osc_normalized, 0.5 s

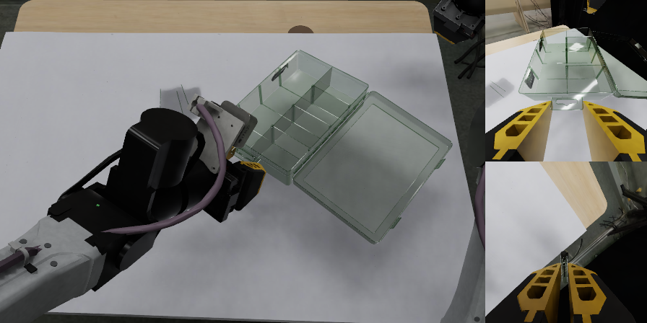R 513 -307 112, 21 -3 -98, 76 -62 19, 7. L 280 13 119, 56 -58 -59, -63 -76 15, 40. Camera -1 0 706, 43 2 -90, 1 -100 -1

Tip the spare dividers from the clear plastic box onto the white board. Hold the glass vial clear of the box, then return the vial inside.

[-0.163, 0.337, -0.016, 0.007, 0.115, 0.076, 0.95, -0.002, -0.011, -0.150, 0.008, -0.123, -0.087, 0.46]
